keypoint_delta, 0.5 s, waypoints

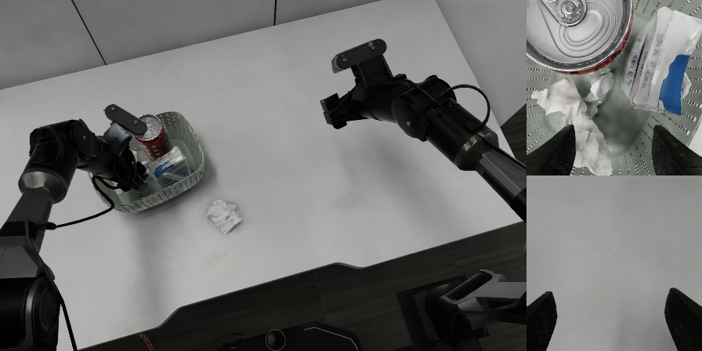R 142 712 401, -30 80 53, 87 0 49, 73. L -245 812 303, 15 97 18, 77 0 -64, 52. Camera 933, 0 94 34, 100 0 0

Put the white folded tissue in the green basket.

R500500500497500498504500502 L617492422543493479490496539
